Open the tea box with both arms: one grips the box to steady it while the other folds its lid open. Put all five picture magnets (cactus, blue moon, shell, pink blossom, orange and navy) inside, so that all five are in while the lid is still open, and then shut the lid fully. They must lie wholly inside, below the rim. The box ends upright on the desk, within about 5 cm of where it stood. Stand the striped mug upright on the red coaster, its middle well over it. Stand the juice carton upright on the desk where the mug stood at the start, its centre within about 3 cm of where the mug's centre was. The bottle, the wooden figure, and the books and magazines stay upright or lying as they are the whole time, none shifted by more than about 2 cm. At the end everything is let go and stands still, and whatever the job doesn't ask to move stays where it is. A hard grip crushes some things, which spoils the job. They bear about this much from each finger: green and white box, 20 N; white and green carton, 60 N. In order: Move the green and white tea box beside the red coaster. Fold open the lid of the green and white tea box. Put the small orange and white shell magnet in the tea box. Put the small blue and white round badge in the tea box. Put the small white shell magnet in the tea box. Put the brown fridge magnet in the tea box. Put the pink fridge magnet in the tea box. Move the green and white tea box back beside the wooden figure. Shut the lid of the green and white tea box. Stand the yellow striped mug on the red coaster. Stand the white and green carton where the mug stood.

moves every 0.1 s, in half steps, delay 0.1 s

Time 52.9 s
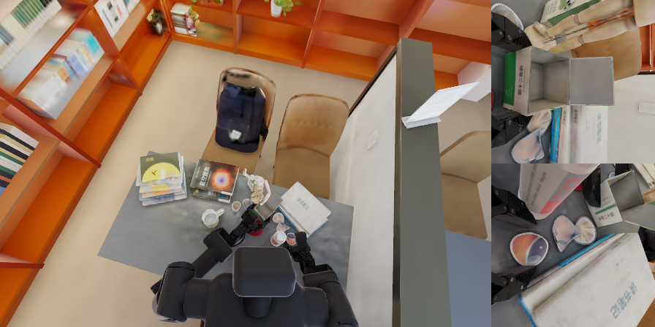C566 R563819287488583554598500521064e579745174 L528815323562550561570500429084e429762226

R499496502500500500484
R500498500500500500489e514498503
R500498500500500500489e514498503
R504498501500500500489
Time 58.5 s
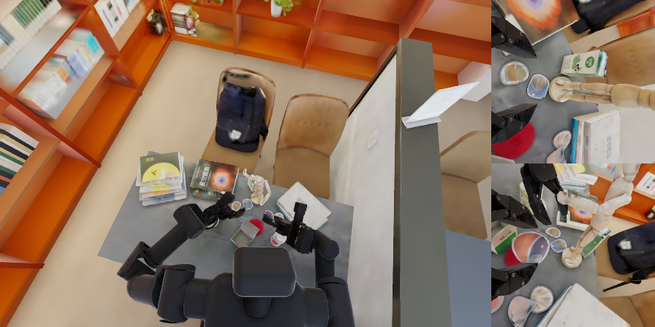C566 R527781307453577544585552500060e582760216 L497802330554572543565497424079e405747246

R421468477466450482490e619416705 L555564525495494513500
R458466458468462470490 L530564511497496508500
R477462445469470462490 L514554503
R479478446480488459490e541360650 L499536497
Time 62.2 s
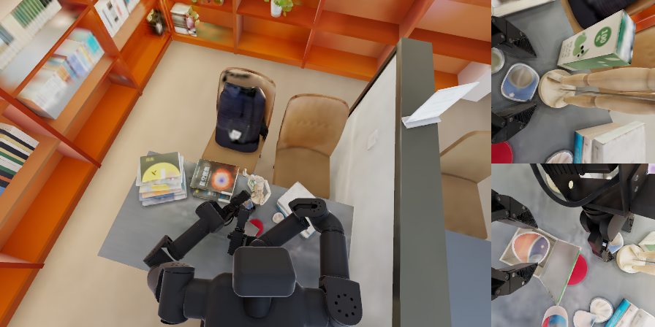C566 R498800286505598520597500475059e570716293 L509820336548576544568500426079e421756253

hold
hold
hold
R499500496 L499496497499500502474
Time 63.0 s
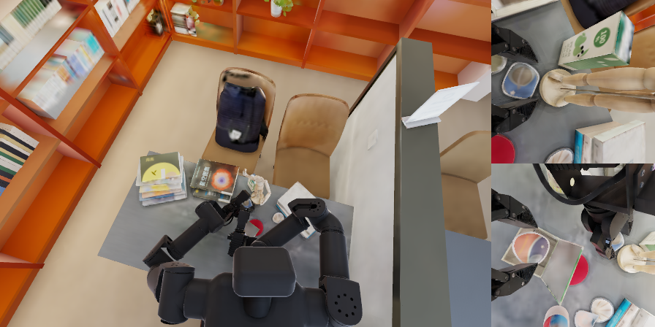C566 R498800285504598520597501475067e569716293 L508819335548577543568500426064e420755253

R502498501 L499500502500500500490
hold
hold
hold
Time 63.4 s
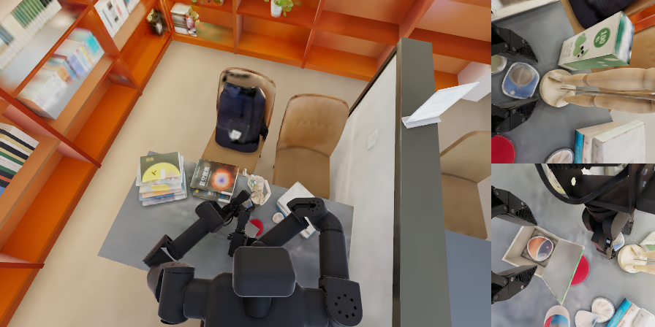C566 R498799285504598520597501475068e569715294 L508819336548577543568500426064e420755253

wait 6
R498480499 L487478493
R497460497 L475458487
R510444508500498500500 L454428469500514500490
R526442517501496498500e521432518 L442412448497530501490
R549442534503494497500e546414514 L435408433499536504490
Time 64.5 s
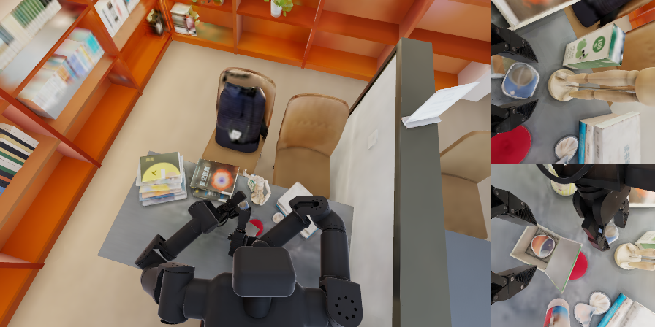C566 R502791285506598518597499476068e573708295 L500808328551578535559498419064e410748252

R561438549507490498500 L441412420501536504490
R581446558505490498507 L454430412501524504490
R590452563503490497507 L468442410501512504490
R584482563503494497507e586426473 L499458404499506504490
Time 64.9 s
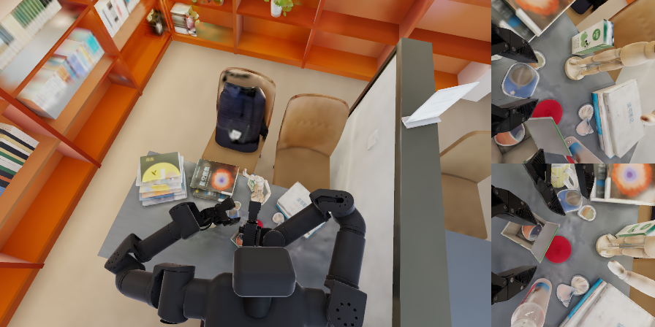C566 R517781294506598521599497485073e587694294 L490793310554580525544498410064e395737249

R572508561503496499500e562442475 L524468402501504504490
R573546557499504496500 L553484402
R573574557499514497500 L565496406500504500490e550558486
R578596544493534502500 L555514426e530532498
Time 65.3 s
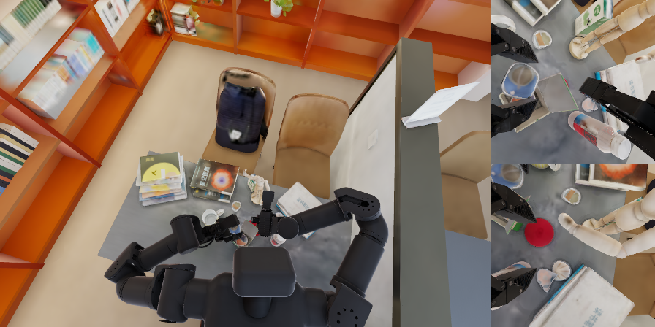C566 R528786304506597521599497485076e599688289 L496790294552582525543500410064e396740243

R586606534489552507500 L537526454500504500490
R582606526491556507500 L516542478
R576604520491554507500 L508550488
R549586513494532504500e521568471 L498534493e482478515
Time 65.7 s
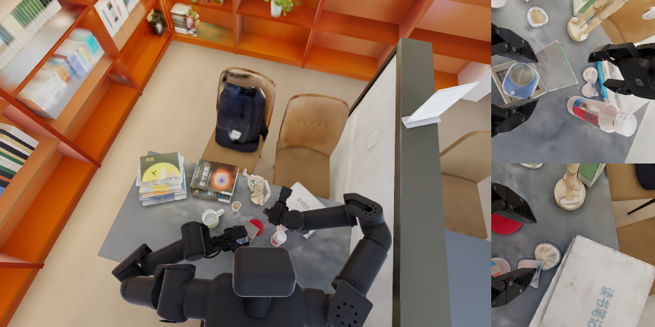C566 R545808312507599513586500449076e607699284 L502797287553581525542501409063e399742243

R528566512498512499500e507556481 L500512494e489484519
R506536502
R500512500
R495500502
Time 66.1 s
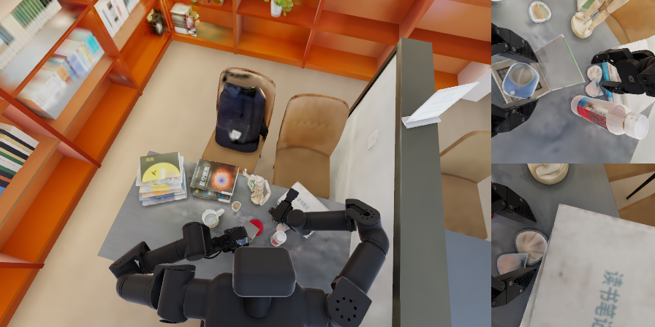C566 R549817313508599511583500445076e608707281 L502799286552582524541500409063e397740244

R497500503
R497500503
R497500503
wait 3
R500508500 L500500500500500500514
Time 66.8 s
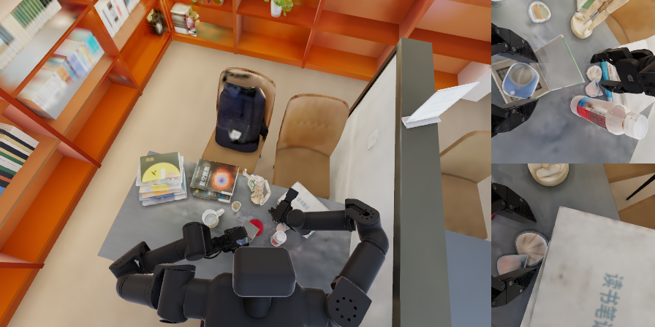C566 R548817314508599512583500445076e608707281 L502799286552582524541500409063e397740244

R502516501 L500500500500500500510
R502522501 L500500500500500500508
R504524499
R505518498 Le495490513
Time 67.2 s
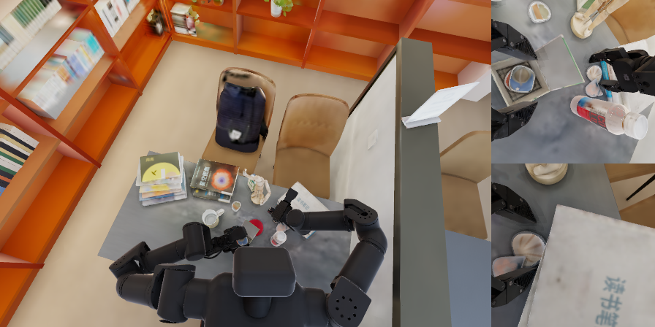C566 R548820314508599512583500445076e607708281 L502799286552582524541500409072e397740245

R505514498 Le495488515
R501504498500500500479
R501498498500500500479
R501496498500500500483
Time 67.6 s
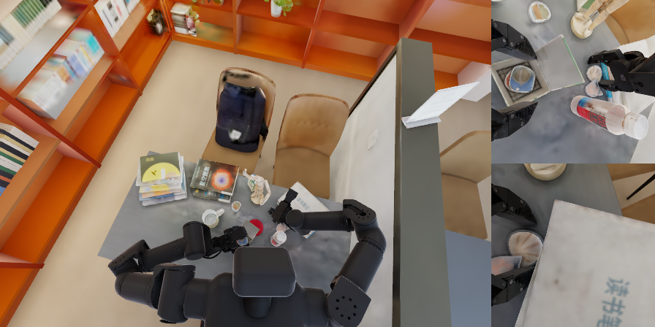C566 R549821314508599512583500445069e607709281 L502799286552582524541500409073e396739246

R501500496499500502491
R501502496499500502491
R501502496498500499491
R501502496
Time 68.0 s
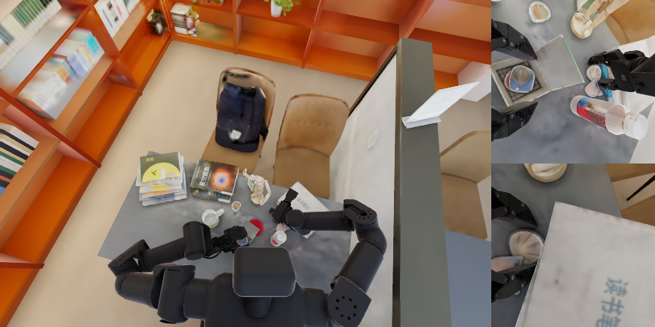C566 R549821315507599512584501445065e607709281 L502799286552582524541500409073e396739246

R501502496
R501502496
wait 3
R488494509 L494482494
R476486519 L489464488
R467464527 L487460500501504503500
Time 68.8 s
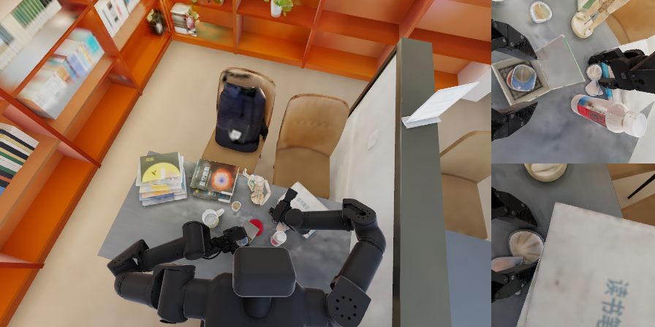C566 R547820315508599510583499445065e606708282 L501796284552582523541499409073e395737248

R469446529504498501490 L485468512501508504500
R466422505510480497490e508476501 L482482547503516510500e498470567
R467408480515462495490e515466499 L476494568502526513500e499456593
R455398459516458497490 L466512603503534522500
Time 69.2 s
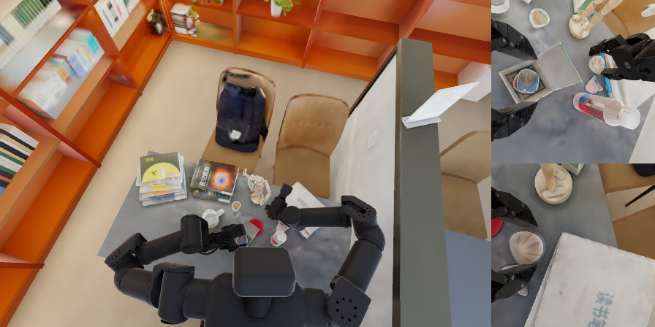C566 R541807315509598516590499457065e605704284 L498793290550585515530500405073e396733257

R454394454514462496490 L465522617505538527500
R437398457510478501490 L472530615505538527500
R425402465504492506490 L476536604503538527500
R415414470500504511490 L488548602498546523500
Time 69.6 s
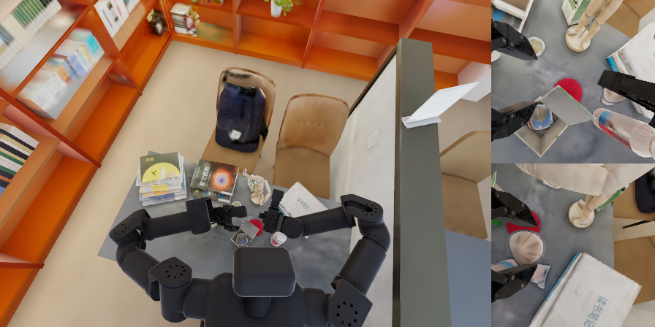C566 R532790307507597522596500471065e604698286 L493798309538592506506504400073e399724275

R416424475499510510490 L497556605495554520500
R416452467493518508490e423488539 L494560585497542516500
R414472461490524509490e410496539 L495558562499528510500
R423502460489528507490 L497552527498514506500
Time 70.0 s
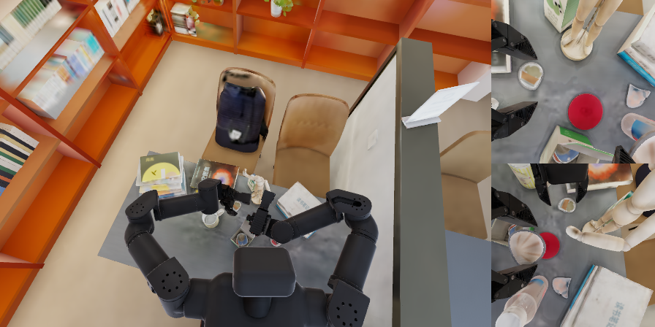C566 R517779299504598517592503461065e592697292 L493809326528596493473501404073e409717289

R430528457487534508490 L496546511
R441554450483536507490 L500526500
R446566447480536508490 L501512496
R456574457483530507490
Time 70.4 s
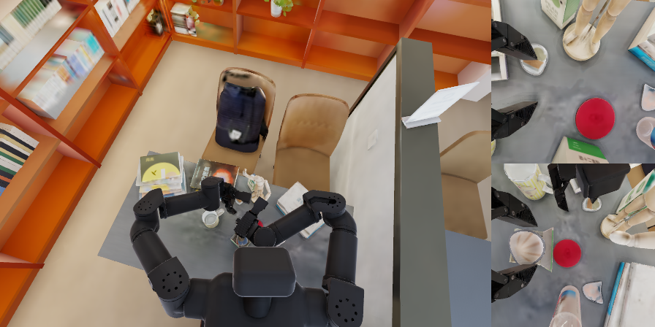C566 R503787290502600505577502437065e577708295 L492816329526596491470500405073e412719291

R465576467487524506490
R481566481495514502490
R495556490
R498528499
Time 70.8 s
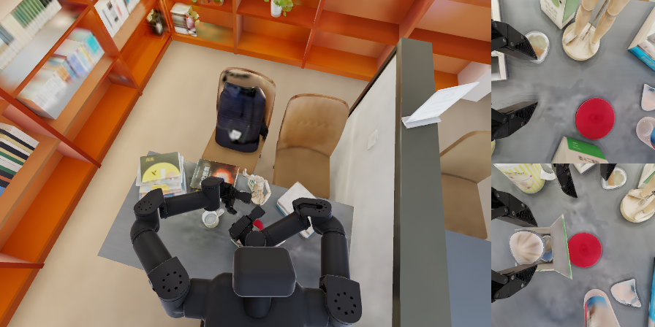C566 R499799286500600500570500429065e572719292 L492816328526596491470500405073e413719291

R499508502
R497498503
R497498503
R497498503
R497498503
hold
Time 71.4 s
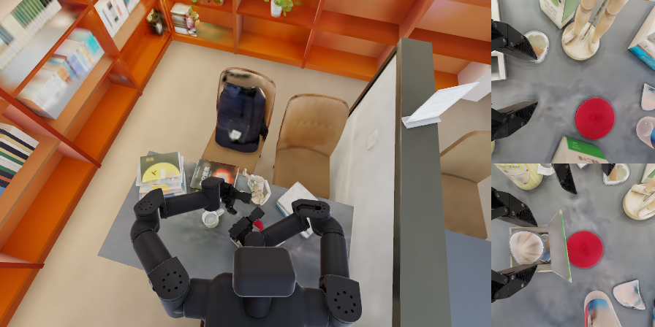C566 R499802285500600500570500429065e571721291 L492816328526596491470500405073e413719291

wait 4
R501500496 L516498510496502488500
R505500491 L533498522493504478500
R503500491498500499514 L527500550487500464500
R503502492498498499510 L522500569483498452500
